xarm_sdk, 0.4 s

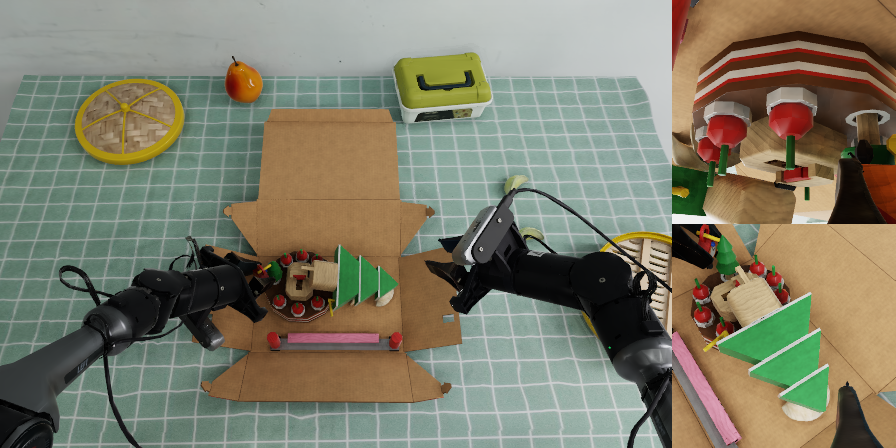R 301 -154 196, 46 64 -62, 81 -59 -1, 35. L 322 117 71, 46 -51 -73, 74 67 0, 30. Camera 0 -3 851, 47 0 -88, 0 -100 0
right.set_servo_cartesian([300.7, -153.7, 196.0, -179.4, -51.5, 53.5])
right.set_gripper_position(301)
left.set_servo_cartesian([322.3, 117.1, 71.0, 179.9, 43.0, 131.8])
left.set_gripper_position(253)

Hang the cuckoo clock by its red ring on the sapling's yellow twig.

right.set_servo_cartesian([300.7, -153.8, 196.3, -179.4, -51.5, 53.6])
right.set_gripper_position(298)
left.set_servo_cartesian([322.3, 117.1, 66.3, 180.0, 43.0, 132.0])
left.set_gripper_position(208)
